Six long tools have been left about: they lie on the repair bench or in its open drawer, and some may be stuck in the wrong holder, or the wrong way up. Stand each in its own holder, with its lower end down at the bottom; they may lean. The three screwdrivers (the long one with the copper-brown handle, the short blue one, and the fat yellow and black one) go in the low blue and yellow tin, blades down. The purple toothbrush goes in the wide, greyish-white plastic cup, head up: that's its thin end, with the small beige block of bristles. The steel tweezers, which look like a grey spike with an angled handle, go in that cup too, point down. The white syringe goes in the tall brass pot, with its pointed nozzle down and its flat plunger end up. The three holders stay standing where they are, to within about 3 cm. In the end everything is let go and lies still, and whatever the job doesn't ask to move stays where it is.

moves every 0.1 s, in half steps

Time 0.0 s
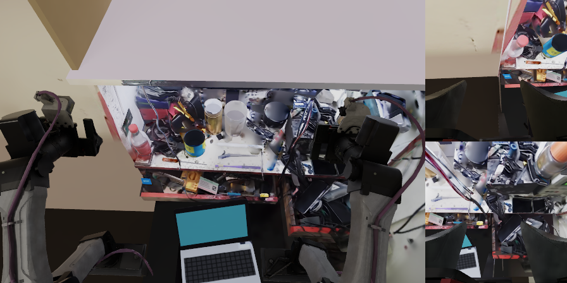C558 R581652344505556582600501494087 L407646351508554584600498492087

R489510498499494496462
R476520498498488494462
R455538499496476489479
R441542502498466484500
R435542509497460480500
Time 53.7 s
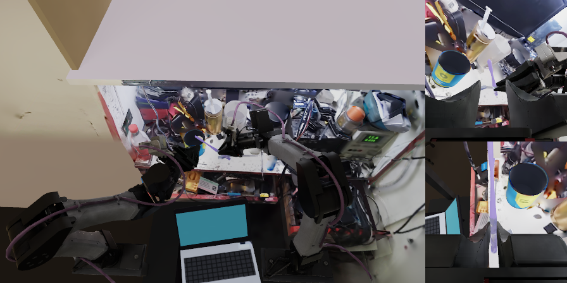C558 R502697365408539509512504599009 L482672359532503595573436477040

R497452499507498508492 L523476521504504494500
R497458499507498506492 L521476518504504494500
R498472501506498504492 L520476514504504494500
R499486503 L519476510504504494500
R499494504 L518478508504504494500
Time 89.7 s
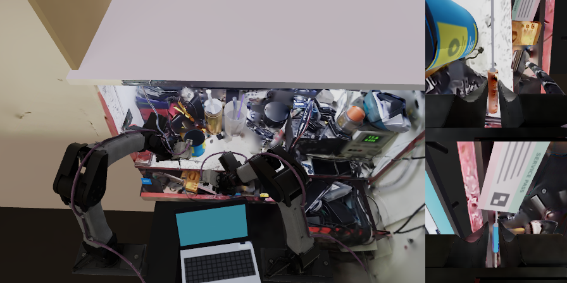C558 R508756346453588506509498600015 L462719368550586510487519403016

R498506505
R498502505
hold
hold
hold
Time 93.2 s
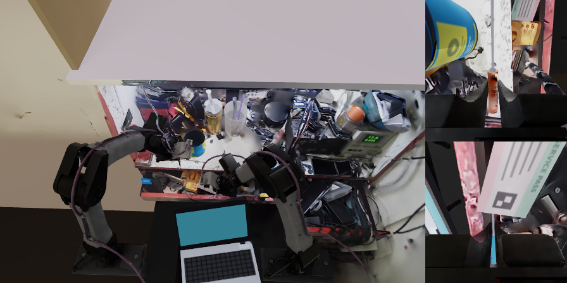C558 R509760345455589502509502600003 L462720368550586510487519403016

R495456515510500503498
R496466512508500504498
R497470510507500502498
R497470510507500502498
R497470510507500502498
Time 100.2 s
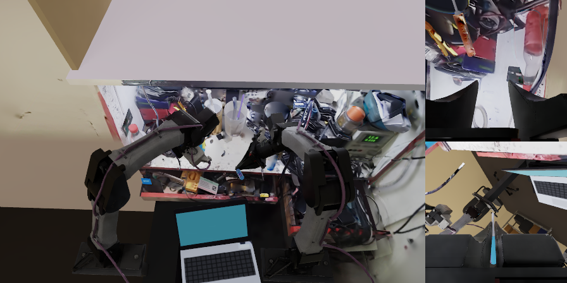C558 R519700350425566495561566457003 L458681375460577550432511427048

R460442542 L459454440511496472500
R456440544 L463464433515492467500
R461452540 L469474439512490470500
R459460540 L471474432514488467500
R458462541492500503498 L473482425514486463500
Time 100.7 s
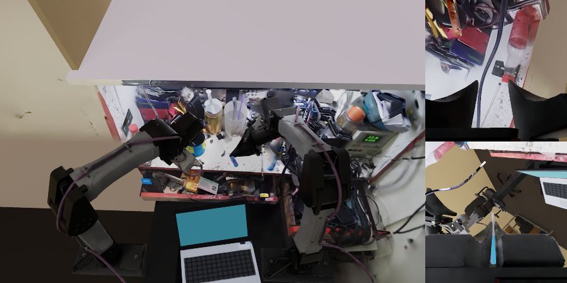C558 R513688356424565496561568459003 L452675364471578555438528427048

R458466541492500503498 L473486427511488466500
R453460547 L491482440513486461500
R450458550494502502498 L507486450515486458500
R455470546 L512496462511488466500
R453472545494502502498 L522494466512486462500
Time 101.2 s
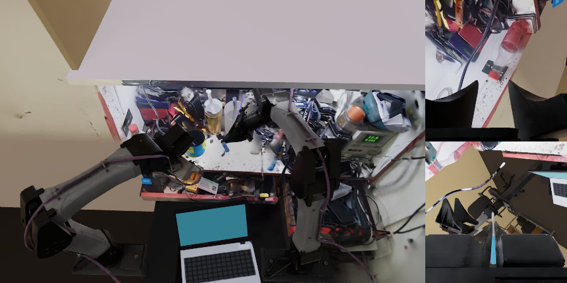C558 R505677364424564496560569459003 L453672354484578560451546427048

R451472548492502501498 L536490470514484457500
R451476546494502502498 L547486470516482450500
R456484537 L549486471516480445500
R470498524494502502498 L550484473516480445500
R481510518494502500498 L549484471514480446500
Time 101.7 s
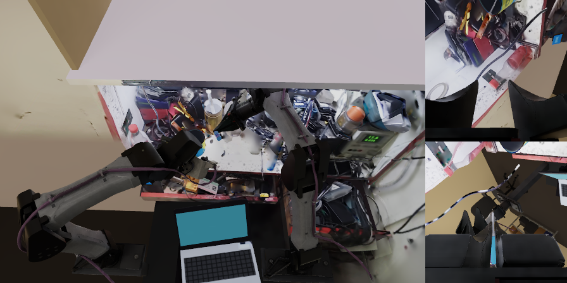C558 R499670369423564497559570459003 L466669351502573568473566430048

R488516513494502500498 L547482472514478446500
R487518511494502500498 L544480475514478446500
R487518511494500500498 L543478478516476445500
R487518511 L541478479517476447500
R489514510 L540476477515476448500
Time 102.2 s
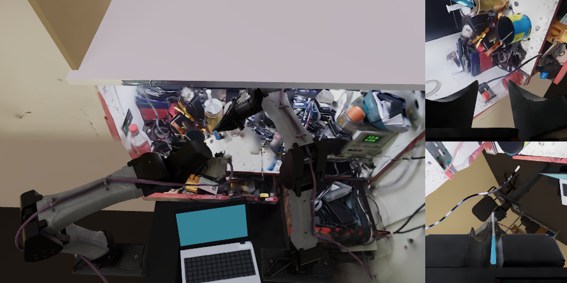C558 R499671371423564497559569458003 L479665348518563575501576435048

R492508503 L539476477515476448500
R496498499 L538478482515476448500
R498494501 L538482482515476448500
R500496500 L538484486514476450500
L541490489513476453500
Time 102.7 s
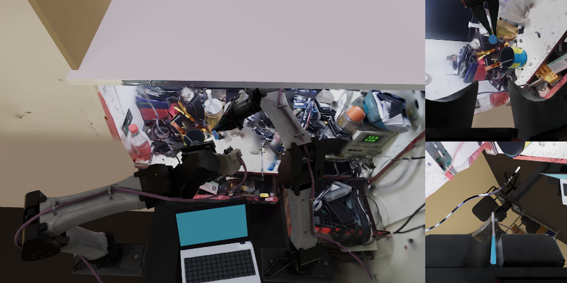C558 R498672371423564496559568457003 L494657345531543585539575447048

L521502494506480470500
L517512505504482477500
L516510515505484479500
L521510516505486479500
L513514512503490486500
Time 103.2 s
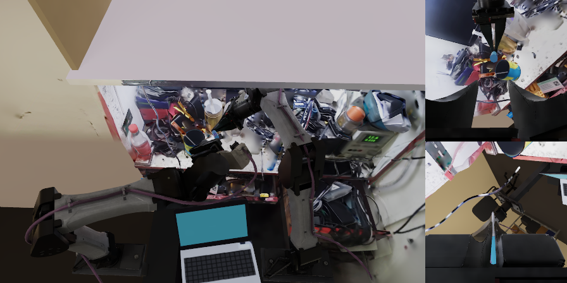C558 R498672371423564496559568457003 L500656346531535588555570453048

L503512514501492491500
L497512516501494496500
L496514518
L497514520
L497514522
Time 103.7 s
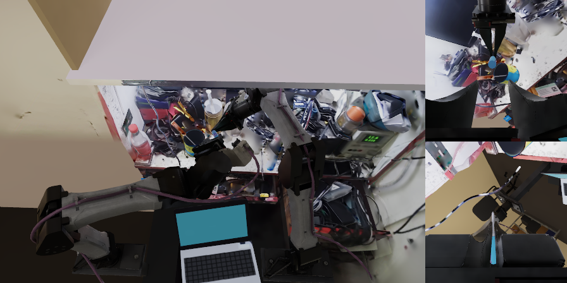C558 R498672371423564496559568457003 L502657349530533589558568455048

L499514522
L500510517
L498506511
L498504507
L498502505
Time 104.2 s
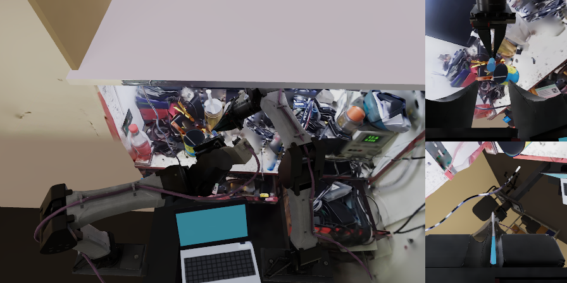C558 R498672371423564496559568457003 L502658351530533589559567455048

L496502506
L496502506
L495504504
L496504501
L497506499
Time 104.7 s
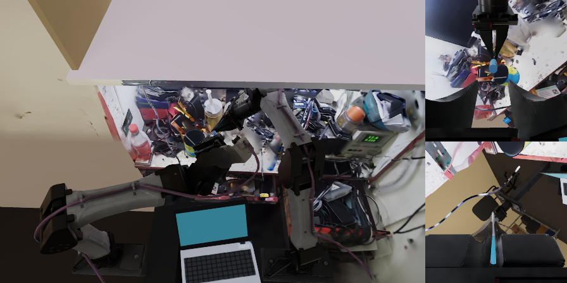C558 R498672371423564495559568457003 L502658351530533590559567456048

L497504499
hold
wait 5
L505502513500498500500
L510504526497496499500
L514508539
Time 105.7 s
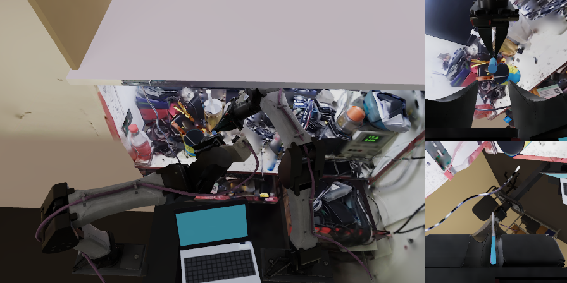C558 R498672371423564495559568457003 L502661354528534590558568456048

L523506547497496499500
L526494542
L525486533502500493500
L520482520502502493494
L517480513502502493494
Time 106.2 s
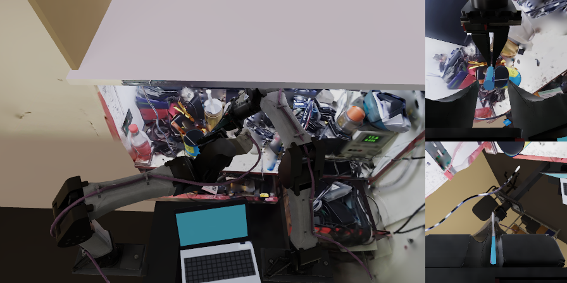C558 R498672371423564495559568457003 L503664360526536589559568456046

L518478508502502495489
L515480507502502495492
L515480505502500495486
L513480506502500495490
L510484505502500495469
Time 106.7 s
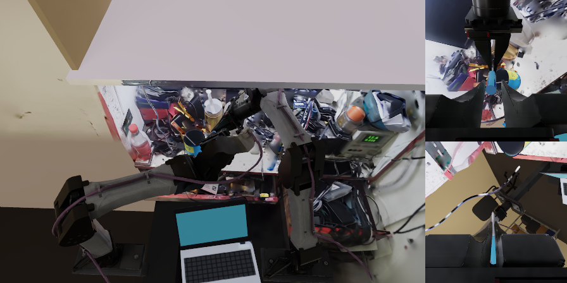C558 R498672371423564495559568457003 L505662361527535590559567456020

L505492502501500497474
L503496501502500499487
L503498501502500499487
L502498499502500499487
R498500501500500500526
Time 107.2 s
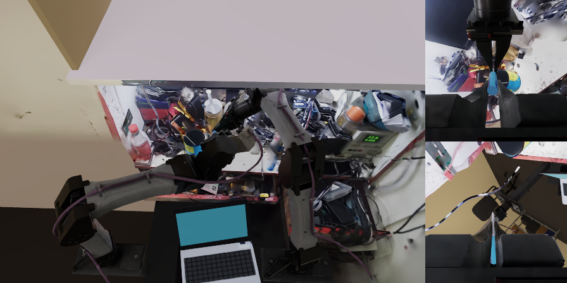C558 R498672371423564496559568457006 L505662361527535590560567456013

R497500499500500500526
R497500499500500500518
hold
hold
hold
R508490499
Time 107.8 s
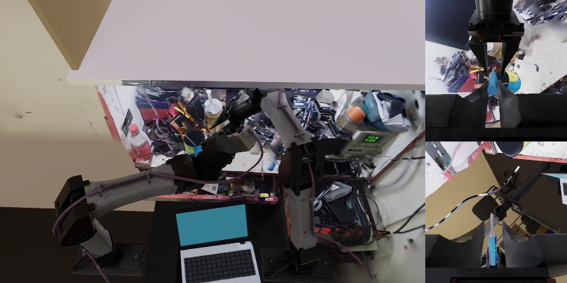C558 R498673371423564495559568457028 L505661361528534590560567456013

R517482500
R529472502
R536462510507500502500
R556466514515496501500 L492506507493496498490
R571474513522492501500 L487514516489492493490
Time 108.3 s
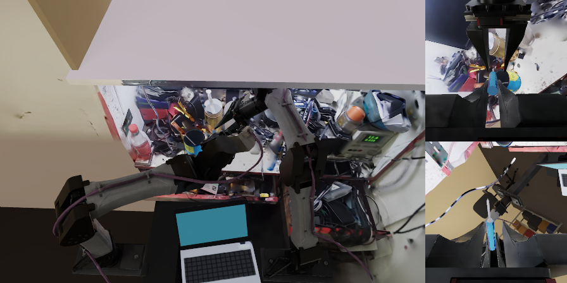C558 R504669369424565492560565453028 L505662361527536590560567456013

R570504506531482497485 L481522528480484486490
R562530501538472493485 L479530542473478480490
R550552486538462488491 L479538546467474474490
R545566473539458484500 L480542545465472468490
R545566466541454483500 L482542545464470464490
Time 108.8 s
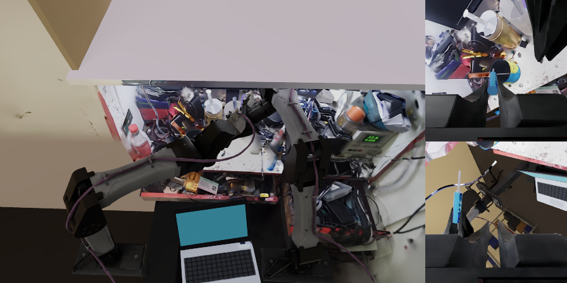C558 R513679366428569487569567474013 L497669370514550585570556456013

R546556464545452484500 L484542544463468462490
R546538462550450484500 L485544542462468461490
R546530462552450485500 L485544542463468462490
R546530462550448486500 L487546539463468462490
R543534461548448485500 L488548536463468462490
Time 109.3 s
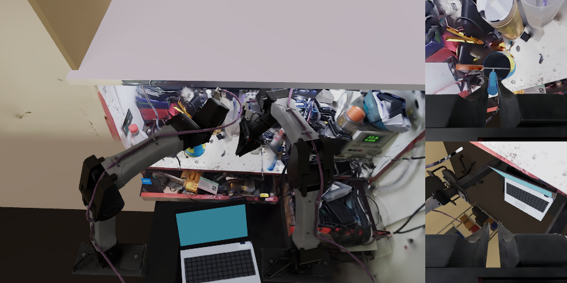C558 R520692359437576483577564504013 L490676379505566575585536462013

R541540461546446485500 L487552535462468465490
R543542465543446484500 L489554534462468465490
R542544470543446484500 L492558535462468465490
R543546472541446485500 L493564534462466465490
R543544472541446483500 L495570534463470469490
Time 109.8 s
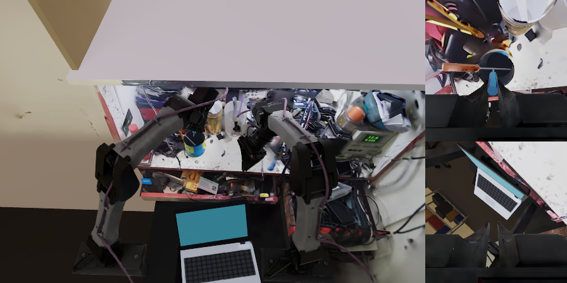C558 R527707350450584480573553543013 L483687389502583556597512479013

R544544473539446484500 L496576531466472472490
R543542478539446484500 L501570525472478476490
R542542480539446484500 L502564518476482481490
R537540480536446483500 L504548511482486485490
R534538481536446483500 L503540508485490488490
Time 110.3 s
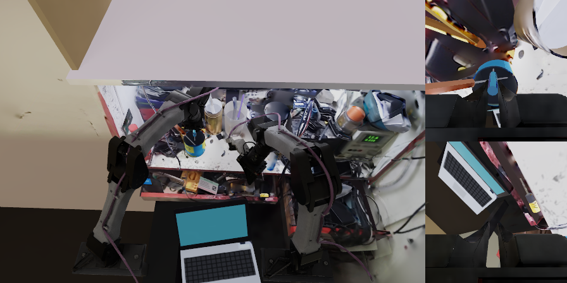C558 R533720342464591481558538572013 L481700395504589544600500491013

R529536485536446483500 L503526503490492491490
R527534486534446481500 L502514499493494494490
R523532492534448481500 L503508497494496496519
R519532495533448479500 L503508497494498496519
R520532503533448479500 L501490491494498496516
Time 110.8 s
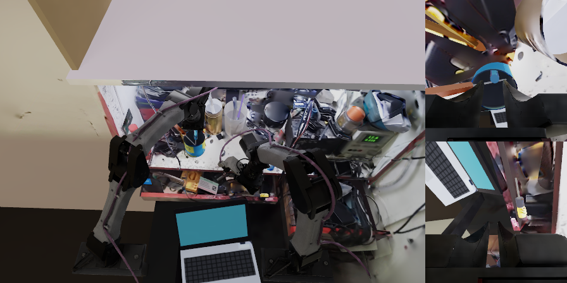C558 R535732337477597487533520592013 L481701396505590543600499492031

R518534508532448478500 L501476485494498496500
R518532519531454480500 L501448478
R518530525527458480500 L501428474
R519520523520468484500 L503434480
R518530525512480487500 L509436471511502494508
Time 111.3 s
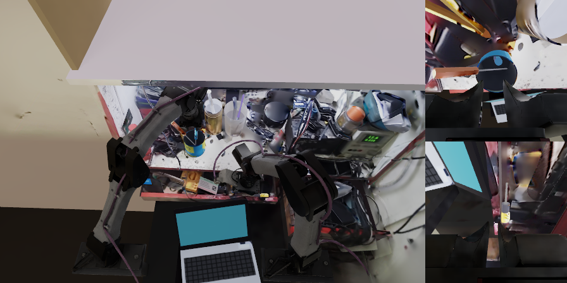C558 R536740339487599498509503600013 L480693393504591541600498493033

R517542528507488489500 L510440452515506495508
R515548529503494490500 L512436423524512496505
R515544531504496492500 L513426412532516495500
R510522533507496495500 L501440432525512497500
R506512534508498497500 L491452435523512500500
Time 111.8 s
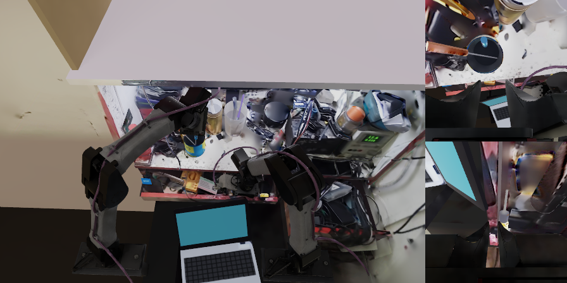C558 R537750340490599496505505600013 L485683380513583554599494484039

R504510535508498499500 L488464432526514501500
R504510535508500497500 L483468432522512503500
R505510532508500497500 L488442432523516500500
R503506533510500498500 L486434443525514499500
R503508533510500498500 L481438447523514500500
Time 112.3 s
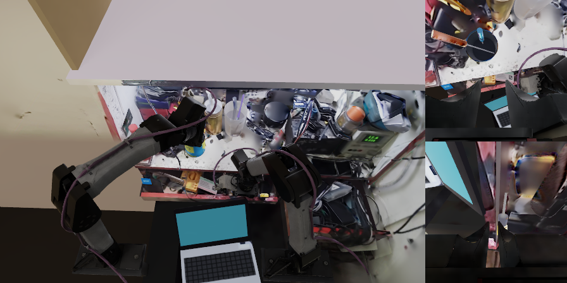C558 R537752340491599496504505600013 L484675369521574564597495475039

R503510531508500499500 L485452459518512502500
R503508531508500499500 L485462469513508502500
R505508530508500499500 L485468478510508503500
R505508530508500499500 L486472480509508501500
R505510530508500499500 L487470481509508501500
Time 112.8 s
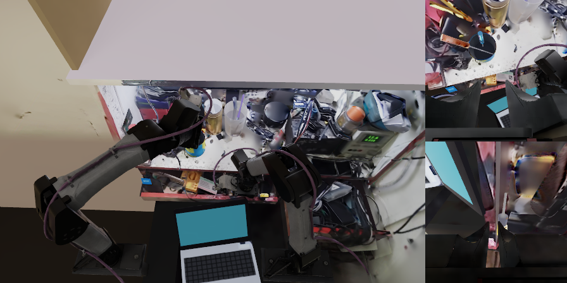C558 R537752340491599496504505600013 L483667365525568569595496470039

R505508530508500499500 L489474481507506502500
R505508530508500499500 L491476480507506502500
R505508530508500499500 L491478482506506500500
R503508531508500499500 L489474483506506500500
R505508530508500499500 L489476481506506500500
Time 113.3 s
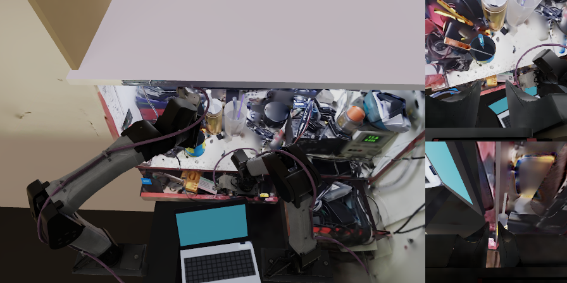C558 R537752340491599496504505600013 L483663364527566570594496467039

R505508530508500499500 L490482484504506501500
R505508530508500499500 L493488486
R505508530508500499500 L495494485
R505508530508500499500 L495494485
R505508530508500499500 L495494485
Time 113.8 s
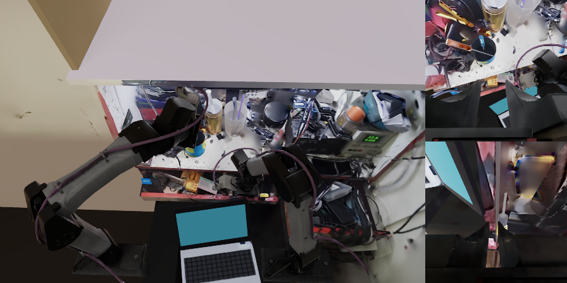C558 R537752340491599496504505600013 L482662364528565571594496466039

R505508530508500499500 L495494485
R503508531508500499500 L493496488
R505508530508500499500 L497500492
R505508530508500499500 L499506496
R505508530508500499500 L501508497
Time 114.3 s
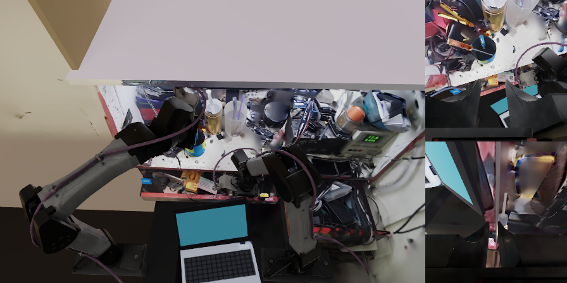C558 R537752340491599496504505600013 L481661362529564571594497465039

R505508530508500499500 L501504497
R505508530508500499500
R505508530508500499500
R505508530508500499500
R504500524508500499500
R502490518508500499500
R504490522508500499500
R504490528508500499500
R504492528508500499500
R503492533508500499500
R503492533508500499500
R503492533508500499500
R503492531508500499500
R503492531508500499500
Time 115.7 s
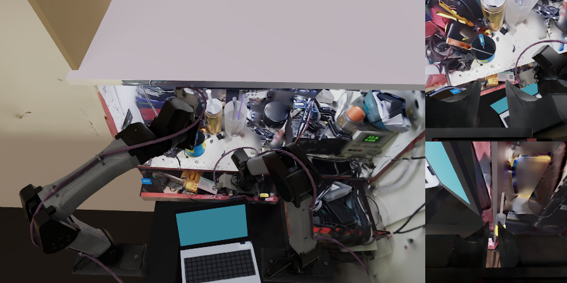C558 R537752342490599497504504600013 L482661362529565571594497465039

R503492525508500497500
R503496514
R502498506
hold
hold
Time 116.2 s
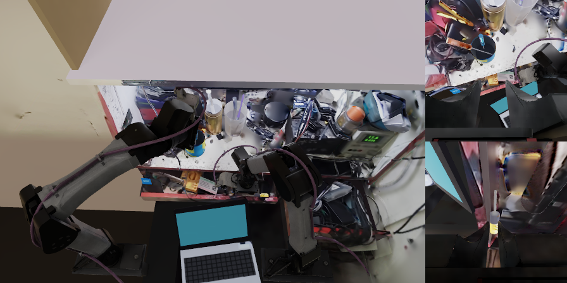C558 R538751344492600499504501600013 L482661362529565571594497465039

hold
hold
R498510501
R499520503
R499528498
R502530495
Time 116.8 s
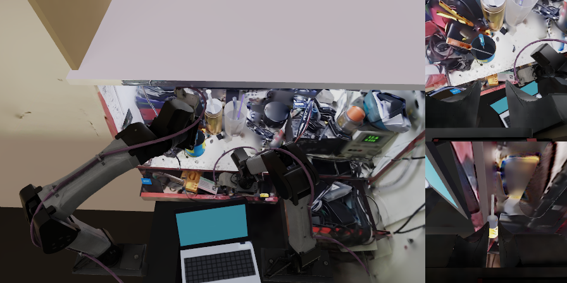C558 R537754345491600500504500600013 L482661362529565571594497465039

R502528495
R502528493496500499500
R503526490494500500500
R502524493494500500500
R499520498
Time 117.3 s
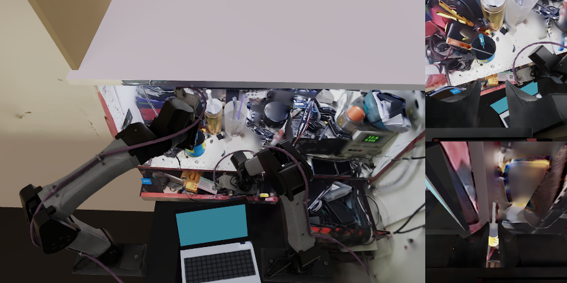C558 R538760345492600498504502600013 L482661362529565571594497465039

R499518498
R499518496
R501516496
R501514496
R501510496
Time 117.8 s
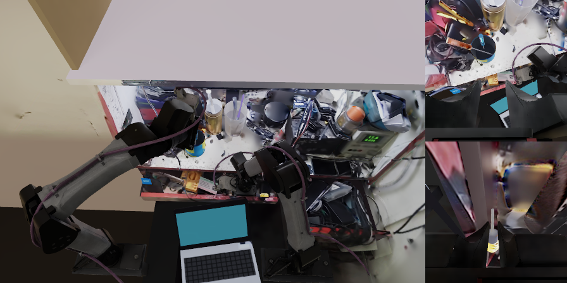C558 R538762345492600498504502600013 L482661362529565571594497465039

R499506496
R499504496
R499504496
R499502496
R499502496
R499502496497500503488
R499502496497500503488
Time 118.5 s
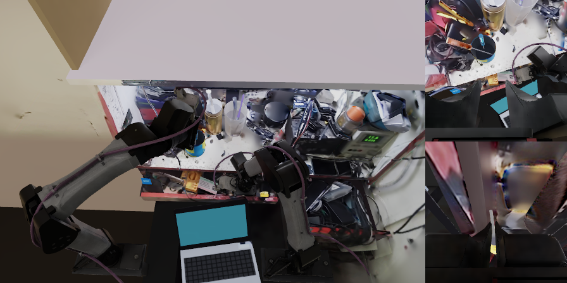C558 R538763345492600498504502600004 L482661362529565571594497465039

R498502494
R498502494
R498502494
R498502494
R498502494
R498496494
R498492494500500500497
R499482496
R499472496504500501497
R497460499507500502497
R497450499507500502497
R499454504508500499497
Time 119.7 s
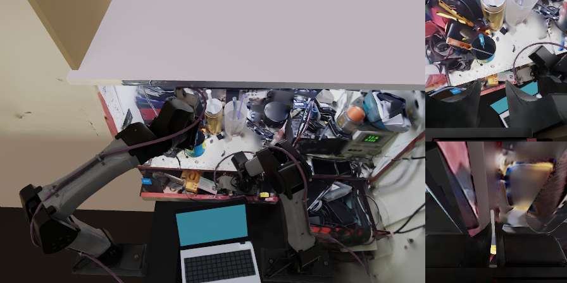C558 R538760345490599498504502600004 L482661362529565570594497465039

R500464506508500499497
R503474503506502498497
R504478501506502498497
R503478503506500498497
R503478503506500498497
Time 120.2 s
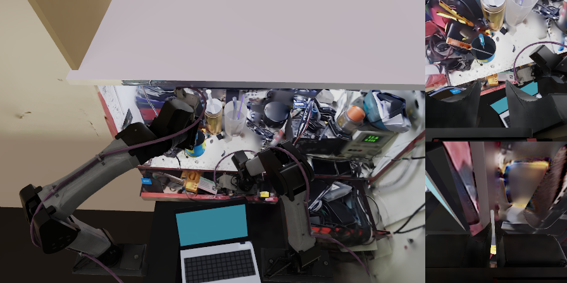C558 R537759345490599499504502600004 L482661362529565570594497465039

R502480506506502498497
R503488503
R506496500
R506500498
hold
